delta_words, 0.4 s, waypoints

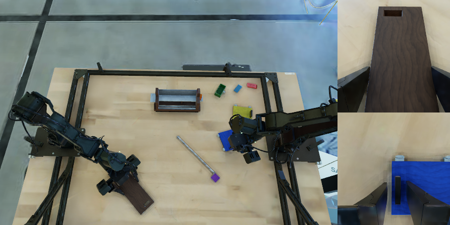R 279 1001 300, -35 93 -8, -30 -3 95, 22. L -165 1011 138, 48 71 -52, -73 0 -68, 70. Camera 1023, 0 91 42, 100 0 0

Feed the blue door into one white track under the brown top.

R left 1 down 1 cw 1 close 22 L right 0 tipaway 0 close 14
